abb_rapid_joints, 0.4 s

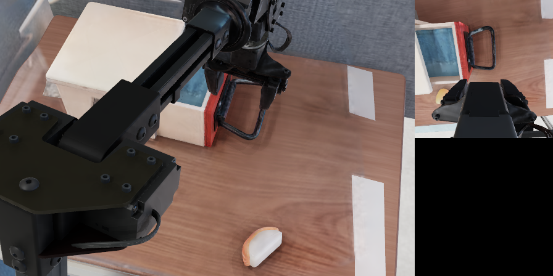R joints -11 21 -6 6 71 -5, 381 -65 132, 4 2 -100, -11 -99 -2, 51. Camera 13 -118 612, 51 13 -85, 25 -97 0
MoveAbsJ [-11.2,20.6,-5.7,5.9,71.2,-5.3], vmax, fine, tool0;
g_MoveTo 51.2;

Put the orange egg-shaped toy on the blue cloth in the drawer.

MoveAbsJ [-3.9,12.3,5.6,4.8,67.5,3.9], vmax, fine, tool0;
